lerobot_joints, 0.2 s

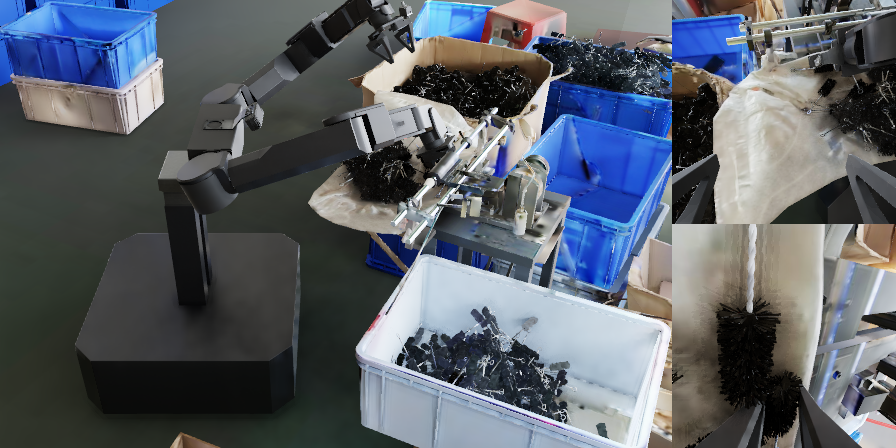R joints -112 4 118 -60 -88 12 74, 728 -34 31, 45 -24 -86, 79 -34 51, 25. L joints 109 -50 -64 82 99 -1 -89, 609 254 255, 52 -42 -74, -64 -77 -1, 99. Torso joints 300. Base. Camera 421 -1826 1095, 0 83 -56, 100 0 0
{"right_j1.pos": -112.2, "right_j2.pos": 4.3, "right_j3.pos": 118.0, "right_j4.pos": -59.8, "right_j5.pos": -88.3, "right_j6.pos": 11.8, "right_j7.pos": 73.9, "right_grip.pos": 25, "left_j1.pos": 108.7, "left_j2.pos": -49.7, "left_j3.pos": -64.3, "left_j4.pos": 82.2, "left_j5.pos": 99.2, "left_j6.pos": -1.0, "left_j7.pos": -88.9, "left_grip.pos": 99, "t1.pos": 300.0, "forward.pos": 0.0, "left.pos": 0.0, "turn_left.pos": 0.0}

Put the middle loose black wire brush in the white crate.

{"right_j1.pos": -112.1, "right_j2.pos": 4.4, "right_j3.pos": 118.0, "right_j4.pos": -59.6, "right_j5.pos": -88.3, "right_j6.pos": 12.0, "right_j7.pos": 73.8, "right_grip.pos": 22, "left_j1.pos": 108.7, "left_j2.pos": -49.7, "left_j3.pos": -64.3, "left_j4.pos": 82.2, "left_j5.pos": 99.2, "left_j6.pos": -1.0, "left_j7.pos": -88.9, "left_grip.pos": 99, "t1.pos": 300.0, "forward.pos": 0.0, "left.pos": 0.0, "turn_left.pos": 0.0}
